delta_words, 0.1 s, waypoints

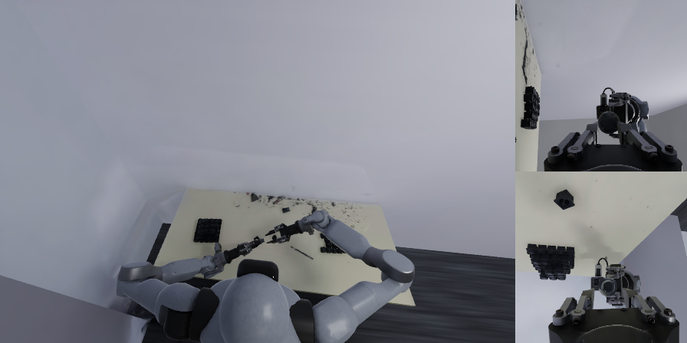R 88 1060 449, -86 49 -14, 17 0 -99, 40. L 45 1079 438, 91 -25 34, -25 -97 -5, 25. Camera 1266, 3 76 65, 100 -3 0

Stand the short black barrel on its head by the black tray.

R left 9 down 4 near 2 tipnear 1 cw 1 close 2 L right 0 close 7
